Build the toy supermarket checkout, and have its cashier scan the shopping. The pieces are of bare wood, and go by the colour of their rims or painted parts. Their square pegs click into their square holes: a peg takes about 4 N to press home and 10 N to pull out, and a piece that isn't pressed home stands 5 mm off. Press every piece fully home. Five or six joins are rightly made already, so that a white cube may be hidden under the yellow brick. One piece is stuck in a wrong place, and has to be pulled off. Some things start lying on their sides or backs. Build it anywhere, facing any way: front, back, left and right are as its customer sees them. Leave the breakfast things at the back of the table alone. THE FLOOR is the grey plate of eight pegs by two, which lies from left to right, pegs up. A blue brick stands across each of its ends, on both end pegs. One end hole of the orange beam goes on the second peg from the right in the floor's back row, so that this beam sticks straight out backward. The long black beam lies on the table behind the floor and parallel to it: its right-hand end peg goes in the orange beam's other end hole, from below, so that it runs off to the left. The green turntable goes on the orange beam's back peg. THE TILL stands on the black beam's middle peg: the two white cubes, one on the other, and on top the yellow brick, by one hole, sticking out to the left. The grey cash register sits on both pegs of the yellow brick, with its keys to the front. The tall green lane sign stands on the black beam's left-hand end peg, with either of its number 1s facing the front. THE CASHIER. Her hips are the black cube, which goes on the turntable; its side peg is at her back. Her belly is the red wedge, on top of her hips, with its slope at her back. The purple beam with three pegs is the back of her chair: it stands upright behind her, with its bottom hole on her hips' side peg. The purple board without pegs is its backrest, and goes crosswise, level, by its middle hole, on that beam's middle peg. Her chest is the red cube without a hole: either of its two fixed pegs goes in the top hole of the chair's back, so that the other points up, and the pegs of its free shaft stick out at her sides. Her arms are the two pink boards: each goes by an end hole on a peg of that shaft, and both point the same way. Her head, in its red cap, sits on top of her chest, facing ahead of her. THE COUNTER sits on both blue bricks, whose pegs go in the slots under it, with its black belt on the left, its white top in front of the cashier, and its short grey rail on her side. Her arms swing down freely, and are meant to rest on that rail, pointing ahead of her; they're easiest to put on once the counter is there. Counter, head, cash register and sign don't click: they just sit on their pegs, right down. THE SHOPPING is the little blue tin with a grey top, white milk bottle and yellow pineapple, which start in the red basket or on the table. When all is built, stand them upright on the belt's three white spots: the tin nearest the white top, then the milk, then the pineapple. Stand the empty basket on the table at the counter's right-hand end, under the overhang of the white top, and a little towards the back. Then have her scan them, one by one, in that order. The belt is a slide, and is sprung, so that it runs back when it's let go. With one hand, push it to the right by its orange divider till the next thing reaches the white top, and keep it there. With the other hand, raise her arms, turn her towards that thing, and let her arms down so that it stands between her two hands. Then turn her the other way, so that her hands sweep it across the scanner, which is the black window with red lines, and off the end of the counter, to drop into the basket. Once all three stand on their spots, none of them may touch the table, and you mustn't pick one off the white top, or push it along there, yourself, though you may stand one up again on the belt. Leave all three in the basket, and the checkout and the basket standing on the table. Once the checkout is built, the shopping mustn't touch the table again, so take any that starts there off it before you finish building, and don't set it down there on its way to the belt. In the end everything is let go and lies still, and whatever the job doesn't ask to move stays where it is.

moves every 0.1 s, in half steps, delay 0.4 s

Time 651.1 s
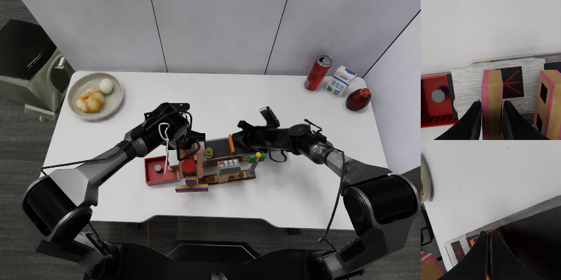C565 R515687340430564533557577471000 L477676330499598522600499505016

L524504503502532500500
L522504501502528500500
L520506501500526500500
L522506501500528500500
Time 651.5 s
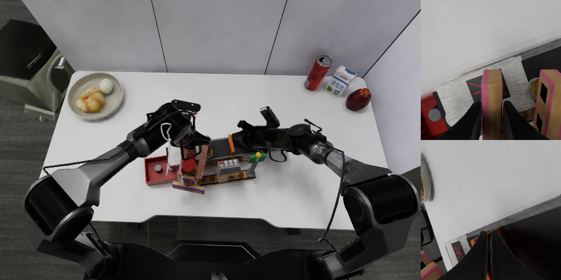C565 R515687340430564533557577471000 L482675331506597525598499478016

L522506501500528500500
L522506499502528500500
L522506499502528500500
L518506499502522500500
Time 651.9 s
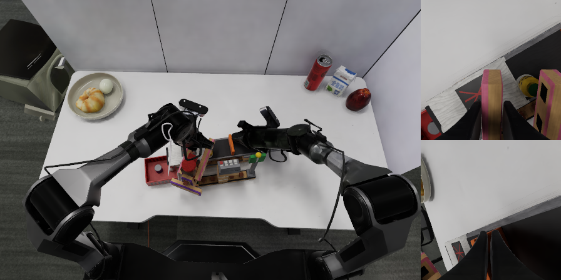C565 R515687340430564533557577471000 L485675331511596525593499463016

L512508501500514500500
L508508502498506500500
L506508502
L504508502
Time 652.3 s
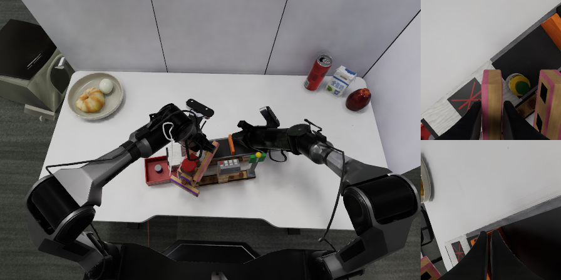C565 R515687340430564533557577471000 L488674330515596524587499451016

L504508502
L502506502
L502504502
hold
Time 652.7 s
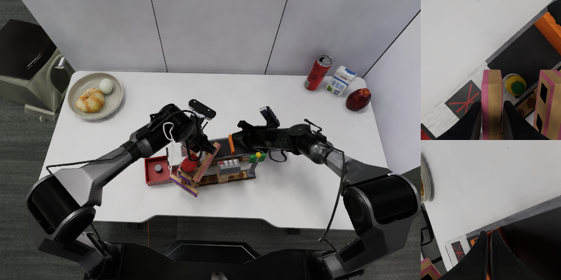C565 R515687340430564533557577471000 L489674330516596524585499447016

hold
hold
hold
hold
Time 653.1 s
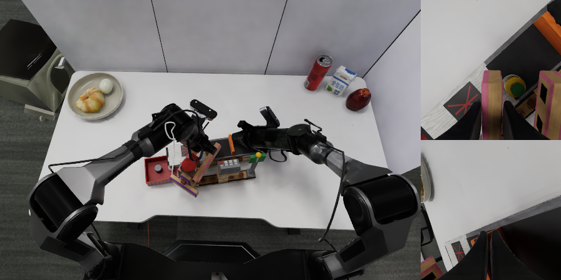C565 R515687340430564533557577471000 L490675330516596523584499446016

L500500502502498500500
L500502504
L500510506498498504500
L500518508496498506500
L500522508494498506500
L500522508494498506500
L498520506492498506500
L498520504492498506500
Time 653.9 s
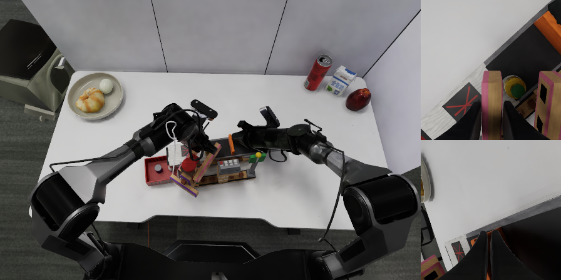C565 R515687340430564533557577471000 L490676330515596522584499446016

L498518502494500504500
L498514502496500504500
L492508504496494502500
L488502505498488502500
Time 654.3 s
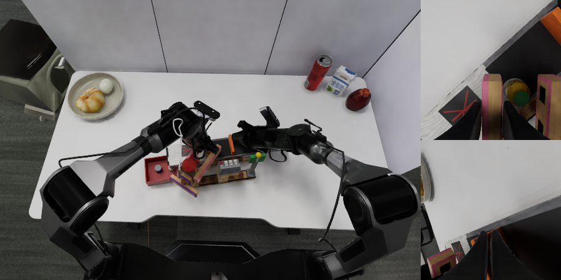C565 R515687340430564533557577471000 L490680331512598518584500446016

L482498505498480502500
L480498505498476502500
L474496506498472502500
L472494506498468502500
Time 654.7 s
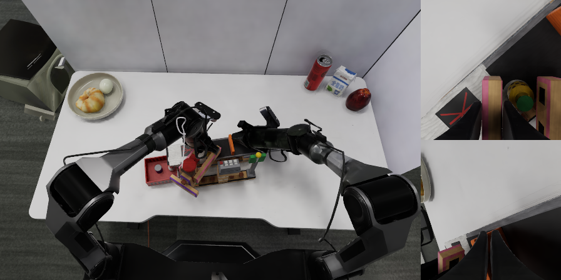C565 R515687340430564533557577471000 L490683331510598516585500447016

L468492504500464502500
L466488502502464502500
L466488502502464500500
L466488500500464500500
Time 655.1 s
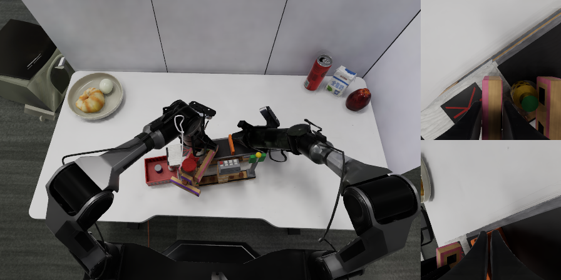C565 R515687340430564533557577471000 L487683332508599515591499459016

L466488498500464500500
L468486498500464502500
L468486496500464502500
L468486494500464500500
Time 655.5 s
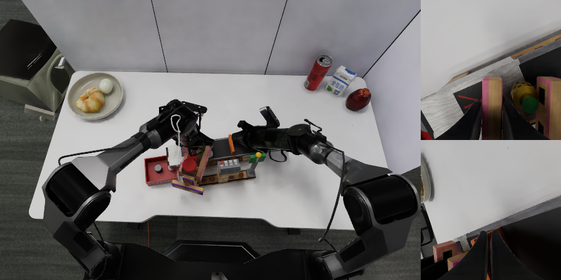C565 R515687340430564533557577471000 L483683333504599514597499477016

L474486496500474500500
L478486495500476500500
L478488493500476500500
L478488493502476500500
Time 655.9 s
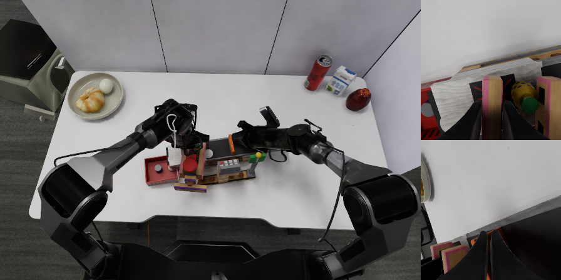C565 R515687340430564533557577471000 L479683332501599513600500497016

L478486493502476500500
L477486491500476500500
L478486493500476500500
L482486495502484500500
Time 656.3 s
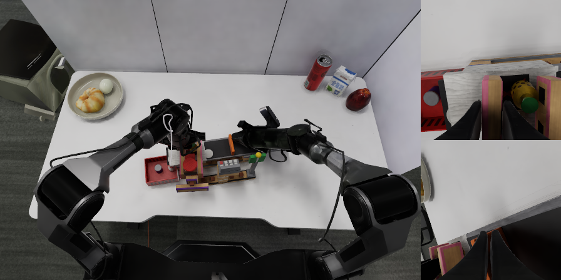C565 R515687340430564533557577471000 L476683332499599512599500510016

L488486497502490500500
L492486498
L492488500
L494488500
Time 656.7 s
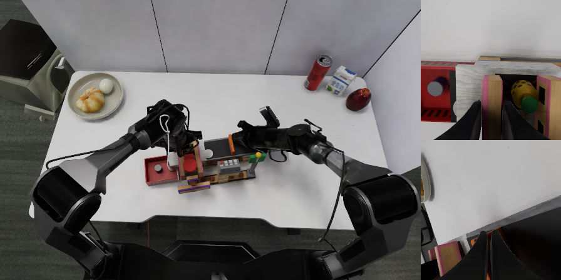C565 R515687340430564533557577471000 L474683331498599511598500521016

L494486500
L494488500
L496492502
L498496502
hold
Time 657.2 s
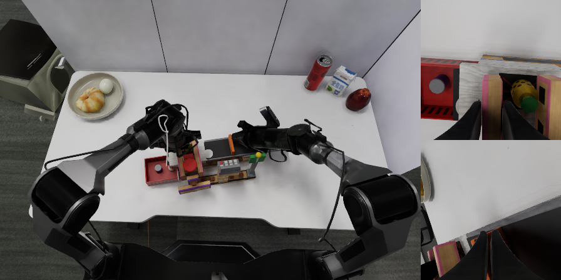C565 R515687340430564533557577471000 L473683330498599511597500524016

hold
hold
L492502494500490502500
L485504489498478502500
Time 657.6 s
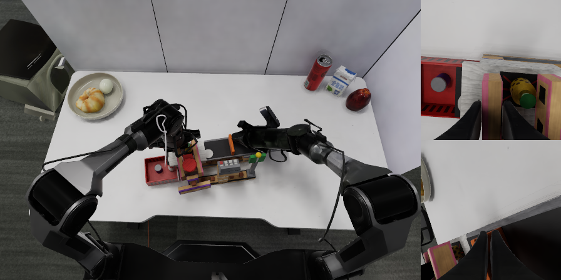C565 R515687340430564533557577471000 L473682330498599511597499525016

L479504483496468502500
L479504481496464500500
L479504479494464498500
L479504479496464498500
L481504477496464498500
L482504475494464498500
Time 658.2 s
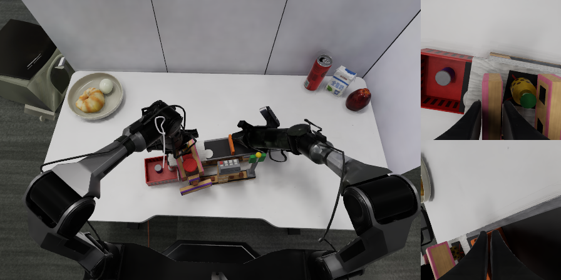C565 R515687340430564533557577471000 L471681329496599511593500536016

L482504473494462496500
L484506473494462496500
L486506473496462496500
L488504473496464496500
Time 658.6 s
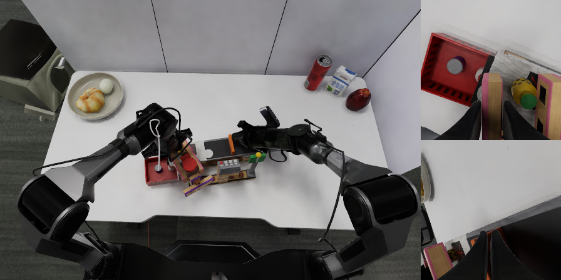C565 R515687340430564533557577471000 L468681326494599509584500554016

L490504475496466496500
L493504476496470496500
L495504476496472494500
L496504474496472494500
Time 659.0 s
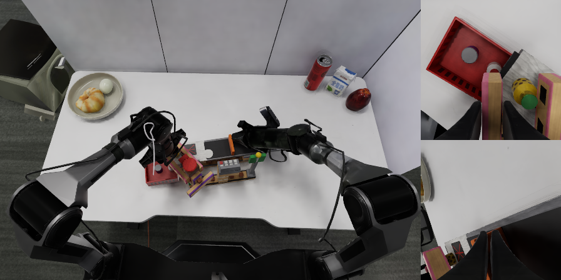C565 R515687340430564533557577471000 L465681323494600506571500571016

L498504474496470494500
L498506474498470496500
L498506474498470496500
L498506474498470494500
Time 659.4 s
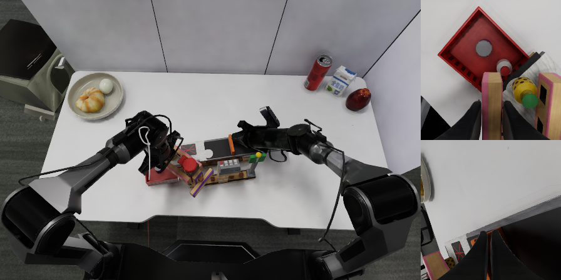C565 R515687340430564533557577471000 L463681319495600504558500582016

L501506476498472496500
L503506478498476496500
L503506482498480496500
L503506482498482496500
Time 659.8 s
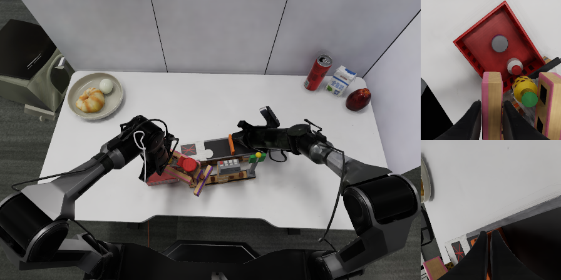C565 R515687340430564533557577471000 L462681316496600503544500590016

L503506480498480496500
L505506482500482498500
L503506488500488498500
L504504492
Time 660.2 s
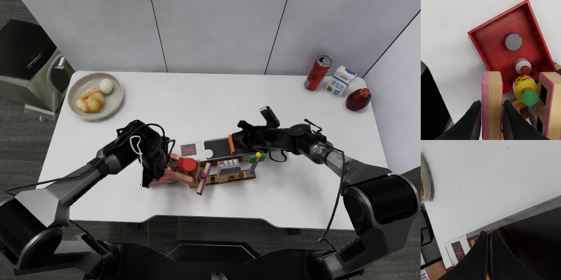C565 R515687340430564533557577471000 L461681313497600501530499595016

L504504496
L504506498
L504506498
L504506498
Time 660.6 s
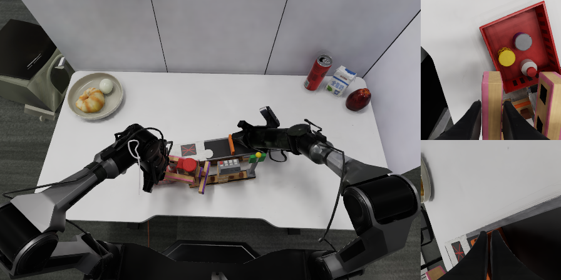C565 R515687340430564533557577471000 L461681310499600501519499598016

L502504498
L502504498
L502504498
L502504498
